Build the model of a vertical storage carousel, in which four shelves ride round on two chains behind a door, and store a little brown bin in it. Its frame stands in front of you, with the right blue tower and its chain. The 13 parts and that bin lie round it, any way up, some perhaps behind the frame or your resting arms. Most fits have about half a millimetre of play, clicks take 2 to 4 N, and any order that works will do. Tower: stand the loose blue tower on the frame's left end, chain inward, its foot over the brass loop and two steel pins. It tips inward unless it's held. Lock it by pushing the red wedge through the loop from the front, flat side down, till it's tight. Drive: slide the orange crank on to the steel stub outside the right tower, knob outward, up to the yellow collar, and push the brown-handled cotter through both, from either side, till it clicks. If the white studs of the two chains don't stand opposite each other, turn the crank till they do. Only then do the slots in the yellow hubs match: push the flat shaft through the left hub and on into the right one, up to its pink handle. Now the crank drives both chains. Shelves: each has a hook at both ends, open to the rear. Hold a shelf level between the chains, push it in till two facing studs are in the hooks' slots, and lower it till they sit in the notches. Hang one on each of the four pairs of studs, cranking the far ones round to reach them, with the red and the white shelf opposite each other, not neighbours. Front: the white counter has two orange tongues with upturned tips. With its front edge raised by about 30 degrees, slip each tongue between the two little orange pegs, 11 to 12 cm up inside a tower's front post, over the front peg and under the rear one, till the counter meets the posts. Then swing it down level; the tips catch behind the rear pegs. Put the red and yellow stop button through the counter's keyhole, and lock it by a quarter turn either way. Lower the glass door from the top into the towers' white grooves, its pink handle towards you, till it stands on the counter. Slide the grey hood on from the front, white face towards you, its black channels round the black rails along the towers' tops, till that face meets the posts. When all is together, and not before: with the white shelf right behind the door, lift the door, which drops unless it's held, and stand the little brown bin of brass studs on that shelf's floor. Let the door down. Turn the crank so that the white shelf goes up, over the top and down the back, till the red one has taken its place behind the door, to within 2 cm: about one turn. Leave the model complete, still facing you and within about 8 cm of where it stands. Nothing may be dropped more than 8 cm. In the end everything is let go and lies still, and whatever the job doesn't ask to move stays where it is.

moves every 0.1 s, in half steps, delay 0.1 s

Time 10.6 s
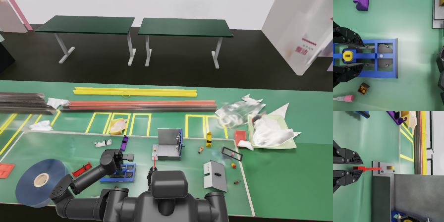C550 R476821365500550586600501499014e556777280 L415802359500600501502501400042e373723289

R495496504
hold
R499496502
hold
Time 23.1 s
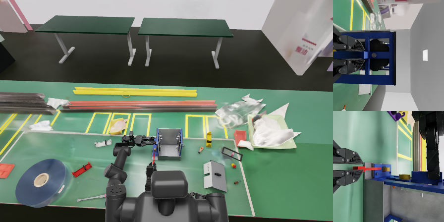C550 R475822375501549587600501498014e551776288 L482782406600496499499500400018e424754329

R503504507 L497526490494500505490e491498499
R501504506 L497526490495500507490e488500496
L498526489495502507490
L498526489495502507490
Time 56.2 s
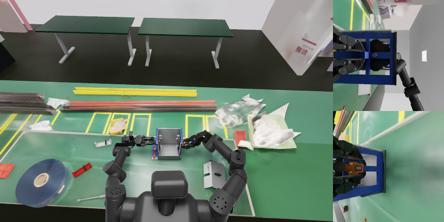C550 R540804405430572505496503400037e603724327 L481783407600495500500499400018e424752331

R540452499 L501520491
R517458497500510514500 L501520491
R496462499496518529500 L500520493
R492472497494518533500 L499520492
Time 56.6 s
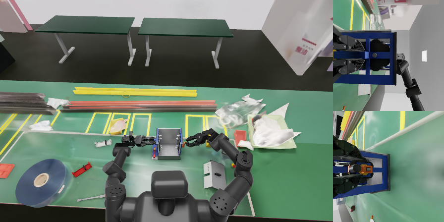C550 R543794406424564509489501401037e609721323 L481783407600495500500499400018e424752331

R497472500493520531500 L499520492
R504466508494522533500 L501520491
R509464509494522533500 L501520491
R511468508494522533500 L501520491
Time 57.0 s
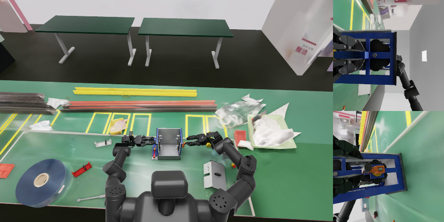C550 R544787407413545519475492404037e612725318 L481783407600495500500499400018e424752331

R513470506495522531500 L500520490
R509476501493522531500 L500520490
R504480498490520532500 L501520491
R507484497490520532500 L501520491
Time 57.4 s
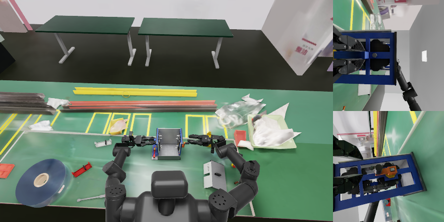C550 R546780409409525532463480409037e615728313 L481783407600495500500499400018e424752330

R514484500490520532500 L499520492
R517486500490520532500 L499520492
R516486499490520532500 L500520493
R512490496490520532500 L500520493
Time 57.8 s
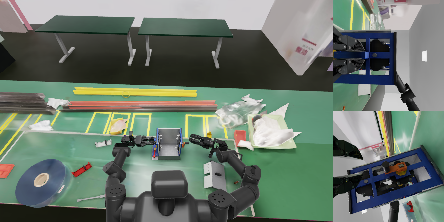C550 R549776409411506545456464417037e617731308 L481783407600495500500499400018e424752331

R513492495490520532500 L499520492
R516496494487520532500 L499520492
R522498496485520531500 L501520491
R521498495488520531500 L501520491
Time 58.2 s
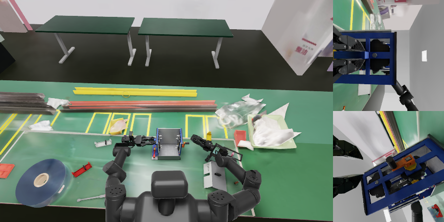C550 R553773410419490558455447428037e618735302 L481783407600495500500499400018e424752331

R517496493488518531500 L501520491
R516498492487518532500 L501520491
R520498492487518532500 L500520490
R523506492487518532500 L500520490
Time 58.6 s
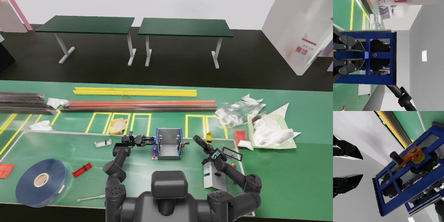C550 R558771409432477570460432439037e619738297 L481783407600495500500499400018e424752331

R527510492485518531500e497522469 L501520491
R524506490487518532500e499522467 L501520491
R520500489487518535500 L499520492
R518504488486516534500 L499520492
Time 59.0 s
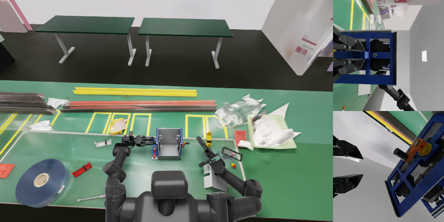C550 R564772408449470581470418451037e619741292 L481783407600495500500499400018e424752331

R521508488486516534500 L500520493
R521508488488516531500 L500520493
R518508488490514525500 L499520492
R511506491492510521500 L499520492
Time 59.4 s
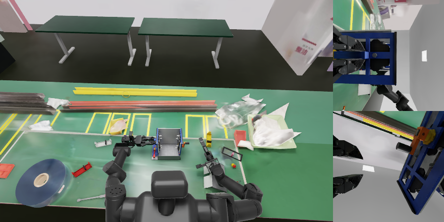C550 R570773407466469589483409461037e619743288 L481783407600495500500499400018e424752331

R505502493496504512500 L501520491
R503502495496504509500 L501520491
R508502496496506512500 L501520491
R509502494495506514500 L501520491
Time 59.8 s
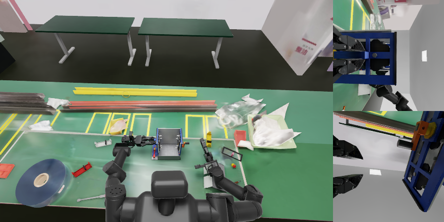C550 R572773406473469591490407465037e618744286 L481783407600495500500499400018e424752331

R509504494495508514500 L500520490
R507502493495508514500 L500520490
R502502497499504509500 L501520491
L501520491
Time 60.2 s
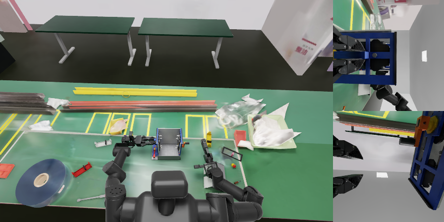C550 R574774405480469593496406467037e618744285 L481783407600495500500499400018e424752330

L499520492
L499520492
L500520493
L500520493
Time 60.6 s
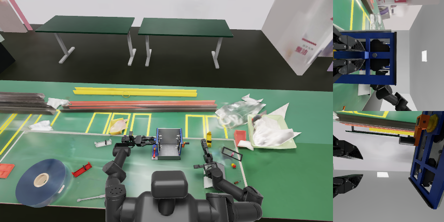C550 R574774405480469593496406467037e618745285 L481783407600495500500499400018e424752331

L499520492
L500520490
L501520491
L501520491
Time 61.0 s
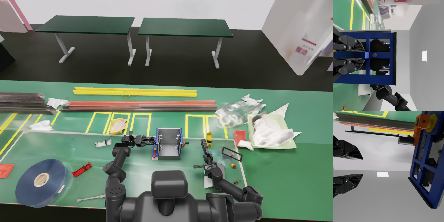C550 R574774405480469593496406467037e618745285 L481783407600495500500499400018e424752331

R513506492492506514500 L499520492
R528514485488514528500 L499520492
R531514480490518532500 L500520493
R533512481491518533500 L500520493
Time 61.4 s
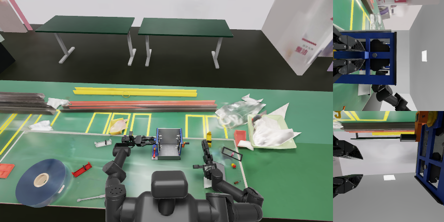C550 R578776403490472595507404472037e618745283 L481783407600495500500499400018e424752331

R532514479490518535500 L499520492
R533518477491520533500 L500520490
R533518474491520533500 L501520491
R534518475491518533500 L501520491
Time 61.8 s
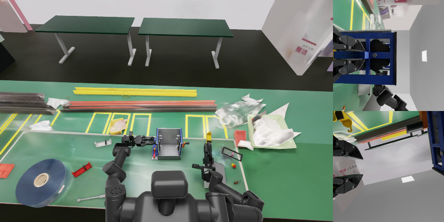C550 R586779399512479597529407476037e617747278 L481783407600495500500499400018e424752331

R536516474491518533500 L500520493
R534520473493520534500e493512468 L499520492
R533520470493520534500e490514466 L499520492
R536522469491520533500 L501520491
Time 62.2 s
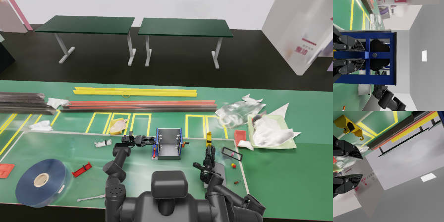C550 R594784393530490595547415476037e617748273 L481783407600495500500499400018e424752331

R537520468493520531500 L501520491
R536520466493520534500 L501520491
R536522466493520534500 L501520491
R536520466493520531500 L500520490
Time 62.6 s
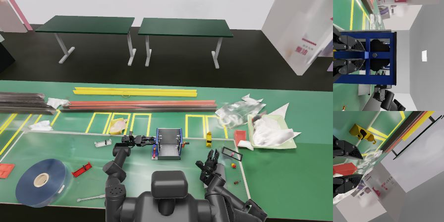C550 R602788387545504589563427472037e616749267 L481783407600495500500499400018e424752331

R537522465493522531500 L500520490
R535520464493522531500 L501520491
R536520462493522531500 L501520491
R536520462493522531500 L499520492
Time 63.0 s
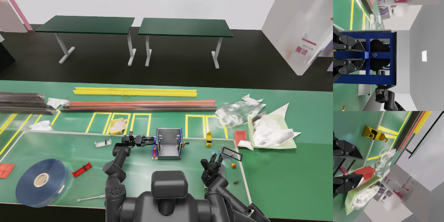C550 R608793380554519582572440466037e615749263 L481783407600495500500499400018e424752330

R536522459493522531500e486506461 L499520492
R536522459493522531500e484508460 L500520493
R535524456491524530500 L500520493
R536520459492524529500 L499520492
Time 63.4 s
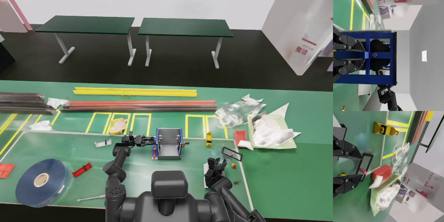C550 R616799371561540569578457456037e613750255 L481783407600495500500499400018e424752331

R534520458492524529500 L500520490
R538520456490526528500 L501520491
R537520455490526528500 L501520491
R535518456490526528500e475520480 L500520493
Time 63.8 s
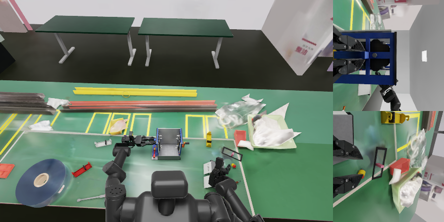C550 R622803363562555556578469445037e611751251 L481783407600495500500499400018e424752331

R534518455489526526500e472524485 L499520492
R533516457492528526500 L499520492
R533514460492528526500 L501520491
R534516458490528528500 L501520491
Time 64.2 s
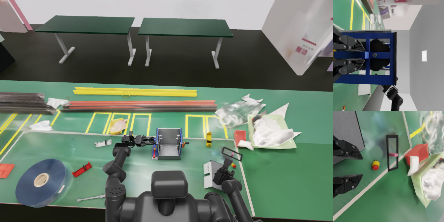C550 R628808353558571539571479433037e607754248 L481783407600495500500499400018e424752331

R535512461492528526500 L501520491
R530510460493526524500 L501520491
R518504478497516515500 L500520490
R517504480497514515500 L500520490
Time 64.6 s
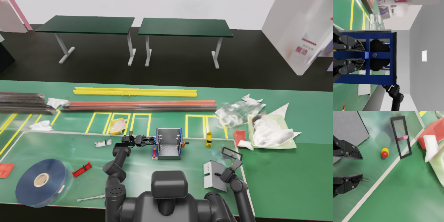C550 R634811344549584524560487421037e606754248 L481783407600495500500499400018e424752331

R512508476496518519500 L501520491
R518504478497516515500 L501520491
R513504485498514516500e523476499 L499520492
R510504485498516516500e530468499 L499520492
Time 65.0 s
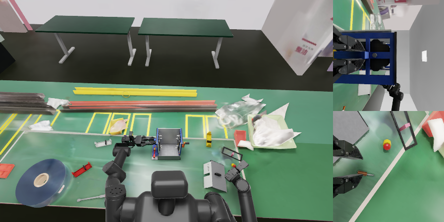C550 R636813340539590517552493415037e607753248 L481783407600495500500499400018e424752331

R513504485498512513500 L500520493
R508506486496510512500 L500520493
R507502493498506506500 L499520492
R505500496500508510500e528466498 L500520490
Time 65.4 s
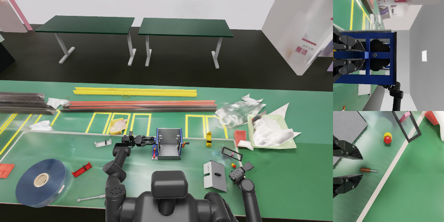C550 R637814337533593512546495411037e611749248 L481783407600495500500499400018e424752331

R505500493501512516500e535456495 L501520491
R512500484498514516500 L501520491
R505502489499510512500 L499520492
R507500497e516478499 L499520492
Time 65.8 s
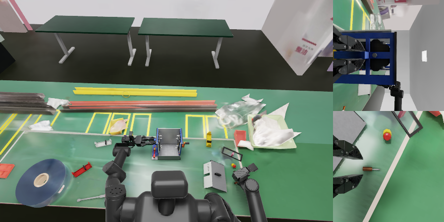C550 R638814336524597511539501408037e615744247 L481783407600495500500499400018e424752331

R500500500e514480500 L500520493
L500520493
L499520492
L500520490
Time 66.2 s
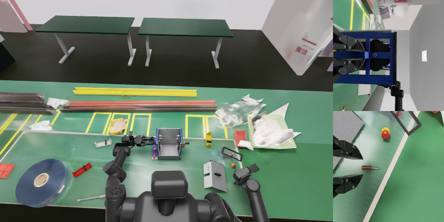C550 R638814335524597510538501407037e616743247 L481783407600495500500499400018e424752331

L501520491
L501520491
L500520493
L499520492
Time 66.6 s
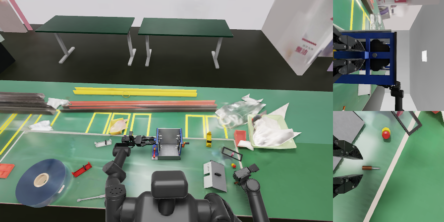C550 R638814335524597510538501408037e616743247 L481783407600495500500499400018e424752331

L499520492
L501520491
R502524504500504500500 L501520491
R503546507500506500500 L501520491
R500536503e512490514 L500520490
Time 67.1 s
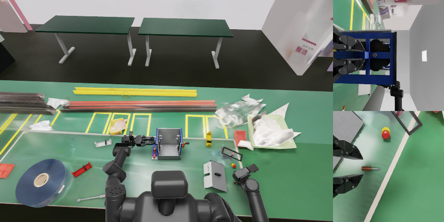C550 R638817336524597510537501407037e616743248 L481783407600495500500499400018e424752331

R502530504e516482512 L500520490
R509532501 L501520491
R508534496 L501520491
R507524500498502499500 L499520492
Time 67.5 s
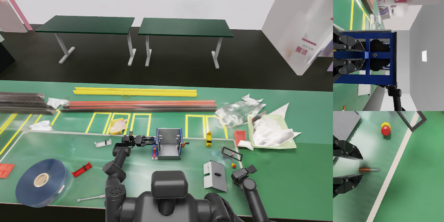C550 R639824337523597510536501407037e618741250 L481783407600495500500499400018e424752331

R508518503e511490512 L499520492
R508516503e514486512 L500520493
R507514497 L500520493
R505516496 L499520492
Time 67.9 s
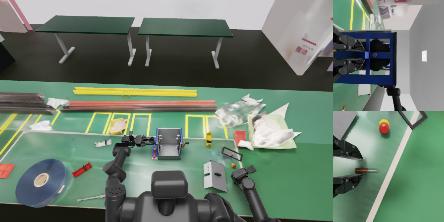C550 R640828337524597510536501407037e619740252 L481783407600495500500499400018e424752331

R506510499 L500520490
R506508502 L501520491
R506510502 L501520491
R504506501 L500520493
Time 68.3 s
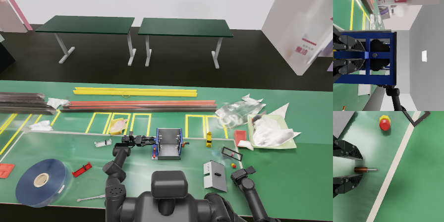C550 R640830337524597509536500407037e619740253 L481783407600495500500499400018e424752331

R504502501e507492505 L499520492
R503500502e507492505 L499520492
L501520491
L501520491
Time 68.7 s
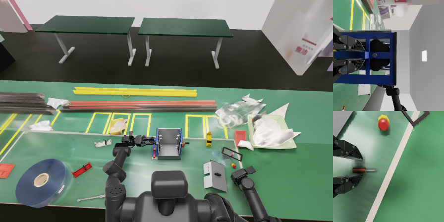C550 R640830338524597509536500407037e620740253 L481783407600495500500499400018e424752331

L501520491
L500520490
L500520490
L501520491
L501520491
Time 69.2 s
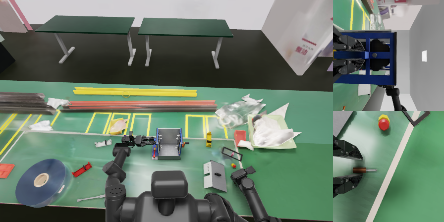C550 R640830338524597509536500407037e620740253 L481783407600495500500499400018e424752330

L499520492
R501500498500500500463 L499520492
R501500498500500500463 L500520493
R500500500500500500472 L500520493
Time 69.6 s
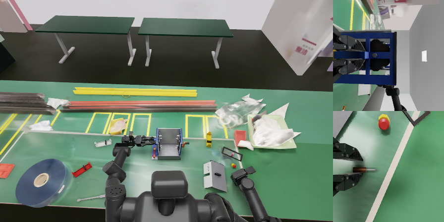C550 R641830337524597509535500406013e620740253 L481783407600495500500499400018e424752331

R500500500500500500488 L499520492
R500500500500500500488 L500520490
R500500500500500500488 L501520491
R500464500 L501520491
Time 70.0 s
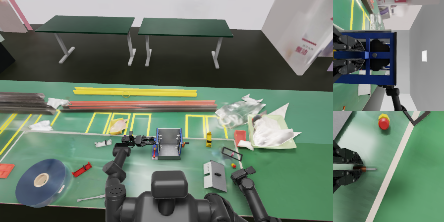C550 R641830337524597509535500406014e620739253 L481783407600495500500499400018e424752331

R500430500 L499520492
R483436520496484499490 L499520492
R465460532488468499490 L500520493
R452472544492464501490e535452551 L500520493
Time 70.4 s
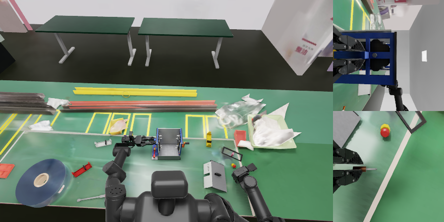C550 R637820340523597507544496411014e623734255 L481783407600495500500499400018e424752331

R447474548498468503490e532452549 L499520492
R455478537498474503490 L500520490
R453480535501474506490 L501520491
R448476542504472508490 L501520491
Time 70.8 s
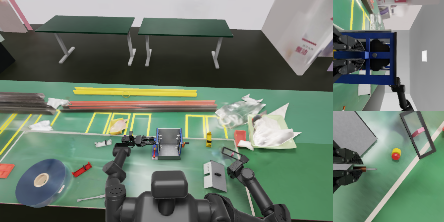C550 R627815348517598510561497421014e628727264 L481783407600495500500499400018e424752331

R450476540504474508490 L500520493
R448476542507476507490 L499520492
R444474541508474510490 L499520492
R446476538508476510490e509470529 L501520491
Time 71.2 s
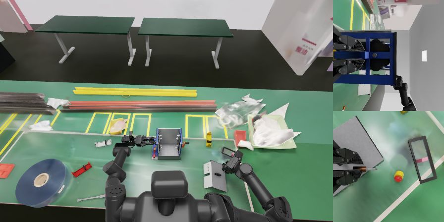C550 R616811356508598516575505434014e629723269 L481783407600495500500499400018e424752331

R449474538509478509490 L501520491
R443474536510476510490 L501520491
R446474535509476511490 L500520490
R446476535511478512490 L500520490
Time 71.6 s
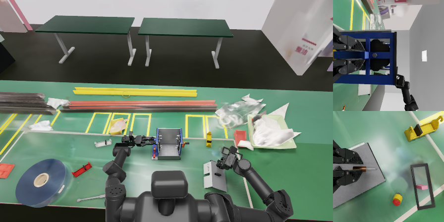C550 R605806363497597523584515447014e630719274 L481783407600495500500499400018e424752331

R443478536512480514490 L501520491
R444480534512482514490 L501520491
R440488533511484515490 L499520492
R435492533512484518490 L499520492
